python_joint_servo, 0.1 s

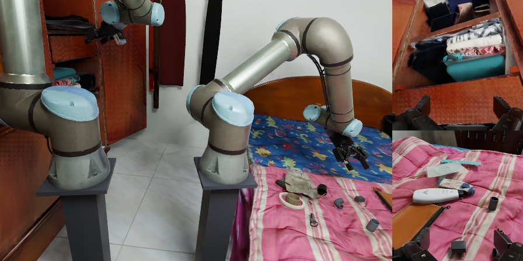R joints 17 -35 89 -128 -147 -71, 97 -837 128, -85 -9 -53, -11 99 2, 88. L joints 64 -84 107 -126 -36 -74, 633 290 508, 46 68 -57, -83 56 0, 88. Camera -568 8 591, 90 -19 -40, -17 -98 8
right.servo_j([0.290, -0.610, 1.547, -2.233, -2.561, -1.239])
right.gripper.move(0.088)
left.servo_j([1.125, -1.469, 1.872, -2.197, -0.633, -1.294])
left.gripper.move(0.088)

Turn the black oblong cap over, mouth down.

finish()
